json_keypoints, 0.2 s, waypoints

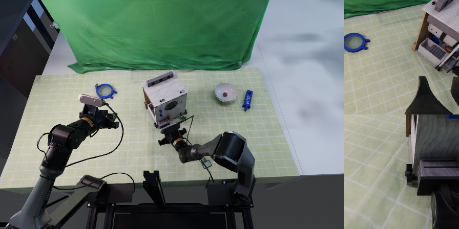R 283 17 37, 75 42 -51, 48 -88 -1, 8. L 226 222 288, 69 -25 -68, -31 -95 4, 32. Camera -136 -10 934, 49 0 -87, 1 -100 0
{"right": {"points": [192.8, -33.3, 98.6, 276.2, 29.1, 37.4, 289.6, 4.8, 37.1]}, "left": {"points": [142.9, 252.8, 369.7, 217.4, 197.6, 289.1, 233.8, 247.3, 287.2]}}

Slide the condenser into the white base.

{"right": {"points": [198.0, -30.6, 97.7, 283.5, 28.9, 37.3, 293.3, 11.5, 37.2]}, "left": {"points": [143.3, 252.7, 369.5, 217.7, 197.5, 288.8, 234.2, 247.4, 287.0]}}
